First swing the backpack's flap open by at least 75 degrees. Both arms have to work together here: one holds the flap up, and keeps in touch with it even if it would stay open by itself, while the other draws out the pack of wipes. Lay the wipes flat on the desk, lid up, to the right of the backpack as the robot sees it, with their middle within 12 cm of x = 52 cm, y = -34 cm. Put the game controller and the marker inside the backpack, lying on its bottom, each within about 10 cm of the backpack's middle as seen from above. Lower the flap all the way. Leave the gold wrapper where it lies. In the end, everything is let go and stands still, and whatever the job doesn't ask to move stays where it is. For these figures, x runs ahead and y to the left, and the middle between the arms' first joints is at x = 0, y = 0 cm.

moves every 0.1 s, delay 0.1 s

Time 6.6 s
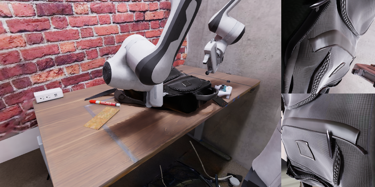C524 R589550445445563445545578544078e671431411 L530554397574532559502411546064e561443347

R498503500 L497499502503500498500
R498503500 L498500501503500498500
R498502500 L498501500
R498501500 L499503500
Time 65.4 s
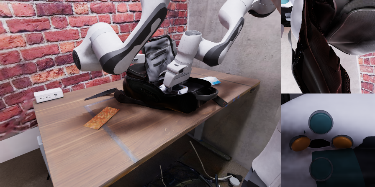C524 R545575432484597517430501429066e650464449 L497530426568506573427508567060e552458361

R478503518501503503500 L513495522494495485500
R484504516501502502500e504536524 L521492525496498491500
R489503513e507535525 L528490526497499494500
R491503511 L531488526497500495500
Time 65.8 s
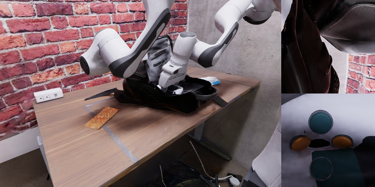C524 R540576434484597519430502429066e649471453 L499530433564501577424520562060e554458361

R492502511499503502514 L527488521498500495500
R493502511499503502512e509531521 L522490515498500495500
R494502511500503502509e508527518 L514492507498500495500
R494500510500503502500 L508493501498500496500
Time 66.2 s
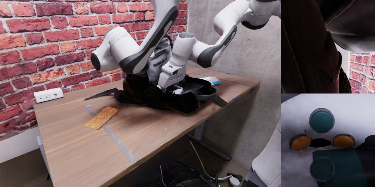C524 R540577435484597518430502428078e650476456 L506529440564501577424521562060e558455362

R496492507499503502500 L504494498498500496500
R499484503500503502500 L503494498498500496500
R504468496e515496507 L503494498498500496500
R508455492e519487505 L503494499498500496500
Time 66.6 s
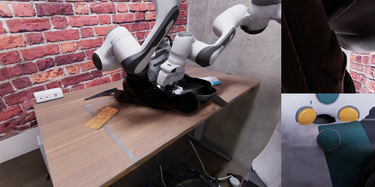C524 R538575437483597517428499430078e653481460 L507529440563501577424521562060e558454362

R516443490503503501500 L503495499499500497500
R524438490503507501500 L502496499
R534434491505512501500 L501498499
R543431492507516500500
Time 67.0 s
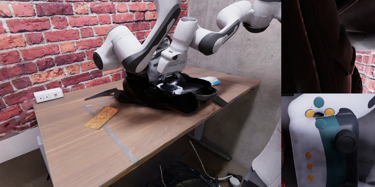C524 R538558436480596518426497433078e659477462 L508527440563500577425524561060e559453361

R544438492508516500500e536442481
R543447492508515499500e533445478
R537466492507512498500
R530480492506509497500
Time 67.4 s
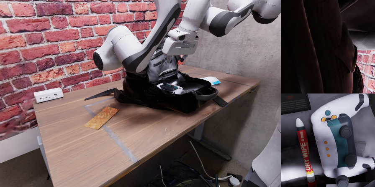C524 R546537436479595524417495445078e668467460 L507527440563500578425524561060e559453361

R523495493505506496500
R518502492504504496500
R515506492503502496500
R514507492502501496500
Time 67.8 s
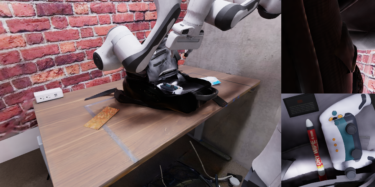C524 R549532436480594527414496449078e672462458 L507527440563500578425524561060e559453361

R513506492502501496500
R513506492502501496500
R511504494503501497500
R507502497503501498500
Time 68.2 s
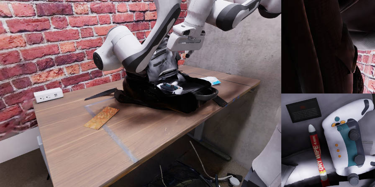C524 R551534434482595527414498450078e672461458 L507527440563500578425524561060e559453361

R504501500
hold
R499501502
R498501501
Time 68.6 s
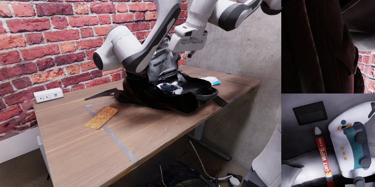C524 R553534434484594530413501450078e672458455 L508527440563500577425524561060e559453361

R497501500
R497501499
R497500499
R497500498
R497500499
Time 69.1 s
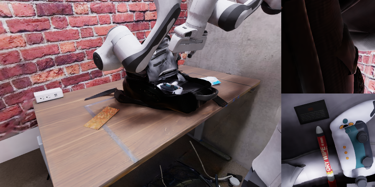C524 R553534434484594531413502451078e672457455 L508527440563500577425524561060e559453361

R497500499
R498500499
hold
hold
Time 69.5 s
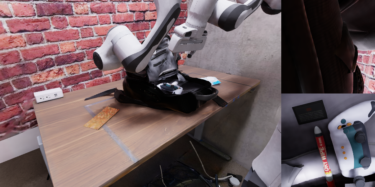C524 R553534434484594530413501450078e672458455 L508527440563500577425524561060e559453361

hold
hold
hold
hold
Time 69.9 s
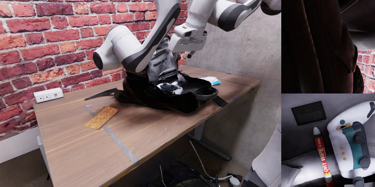C524 R553534434483594529413500451078e672458456 L508527440563500577425524562060e559453361

hold
hold
R509497501498501499500 L500501500499500500495
R518496502495503497500 L500501500499500500495
R543490504486507494500 L500501500500500500490
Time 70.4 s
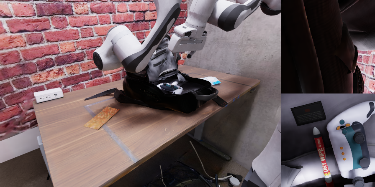C524 R553534434484594528413500451078e674458456 L508527440563500577425524562054e559453361

R567486507480510490500 L500500500500500499490
R585485518477512489500 L504499496503500503490
R592486528476512489500 L508498492507500506492
R585493544482509493500 L520496480516501514490
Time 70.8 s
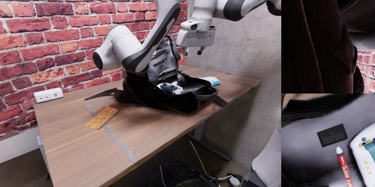C524 R569530438495599512407500462078e687459459 L508527440564500577425522562036e559453361

R575498555489506496500 L531494468523501521495
R565503562494505499500e570517498 L541494458529505526507
R560505564496504499500e560514493 L547495451532507528500
R556505565498503499500 L549500451533509530500
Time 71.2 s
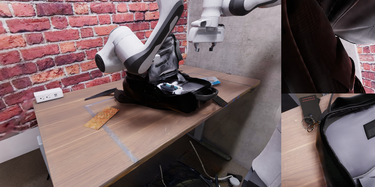C524 R590528458499600500404499472078e709464461 L514529433567500574426490567028e560451359

R555505567500503498500 L549505453533510531500
R553505570501503498500 L546511458532510533517
R551505574501503498500 L543515462531510534517
R550506576501503498500 L541521467530509535525
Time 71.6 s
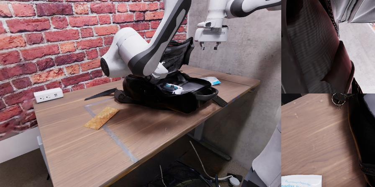C524 R606529480498600499403498477078e724466458 L526533420575503566446446565040e562447355

R548506576501503498500 L539527471528508537514
R542505567501502498500 L537533476523508539513
R537505558501502498500e507506499 L535536480520508541500
R526503541501501497500e503503500 L530535485513507540500
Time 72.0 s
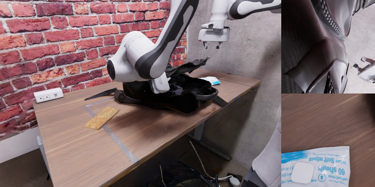C524 R619530503498600498402497483078e730469456 L534545412578518560481416551062e564444353

R519502529502500497500 L527532488508507538500
R510501515502499496500 L521525490506505536500
R506501507502498496500 L518519491506504534500
R504502503502498496500 L513511490506502527500
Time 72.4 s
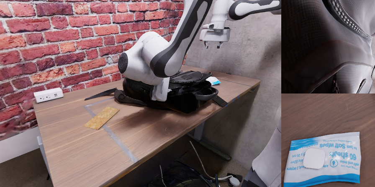C524 R624530511497600498401497485078e732470456 L539557410570544556521413544062e571440351

R504502503502498496500 L509504490506500520500
R504502503502498496500 L504499488505498511500
R504502503502498496500 L499497487504497505500
R503501502502499497500 L495489483501497504500
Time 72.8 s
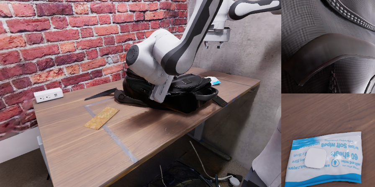C524 R625531511498600498401498484078e731470456 L539561408561557555540418540062e574437348

R501501502 L492483479498497505500
L488467469493498508500
L485452461489498511500
L487446461489497511500
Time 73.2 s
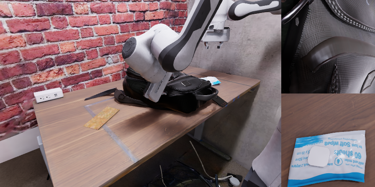C524 R625531512500600500401500483078e731470456 L533558402556565552548424543062e576434341

L491446465491496510500
L501458474494495506500
L507472480496496503500
L511487487498496501500
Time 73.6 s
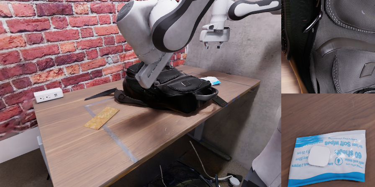C524 R625531512500600500401500483078e731470456 L525543393547576545557435551062e581429323

L513497491498497499500
L513502494498497498500
L512503495498497498500
L511503496499497498500
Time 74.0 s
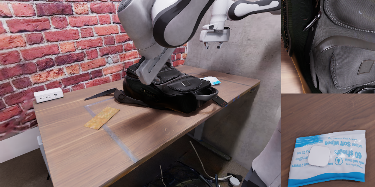C524 R625531512500600500401500483078e731470456 L525540391545577545557436552062e582428317

L511502497499498498500
L511501498
L508499499
L505499500
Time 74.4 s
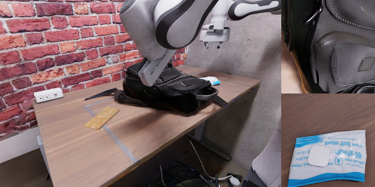C524 R625531512500600500401500483078e731470456 L527541390546577545555436553062e583428316

L502499500
hold
hold
hold
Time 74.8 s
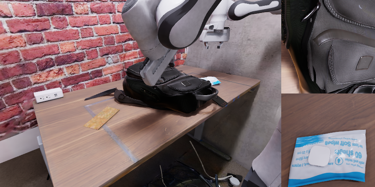C524 R625531512500600500401500483078e731470456 L528541390546577545555436553062e583427315

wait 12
L498499501
L498499501
L498499501
hold
hold
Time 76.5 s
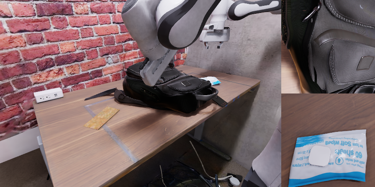C524 R625531512501600500401501483078e731470456 L528541390546577545555436554062e583428315

hold
hold
hold
hold
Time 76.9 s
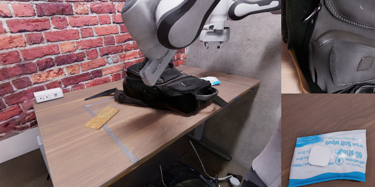C524 R625531512501600500401501483078e731470456 L528541390546577545555436554062e583428315

hold
hold
hold
hold
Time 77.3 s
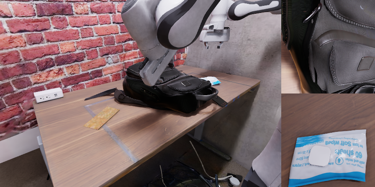C524 R625531512501600500401501483078e731470456 L528541390546577545555436554062e583428315

hold
hold
hold
hold
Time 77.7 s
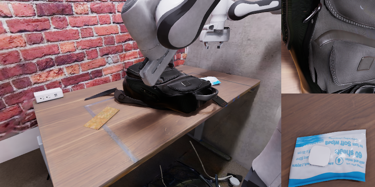C524 R625531512500600500401500483078e731470456 L528541390546577545555436554062e583428315

done
